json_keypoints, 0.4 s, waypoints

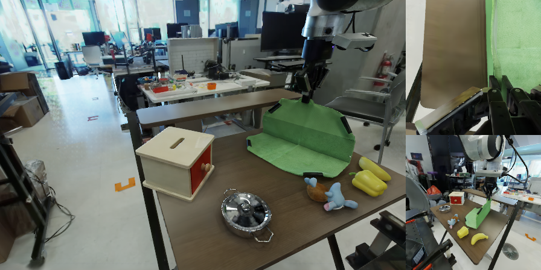R 695 -47 171, -1 0 -100, -21 98 0, 9. Camera 260 455 357, 83 -31 -46, -36 -93 -3
{"arm": {"points": [696.0, -47.6, 290.9, 697.9, -61.6, 170.8, 691.8, -33.2, 170.9]}}

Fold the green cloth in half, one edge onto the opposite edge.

{"arm": {"points": [693.3, -37.8, 290.6, 694.5, -47.4, 170.6, 690.2, -27.7, 170.6]}}
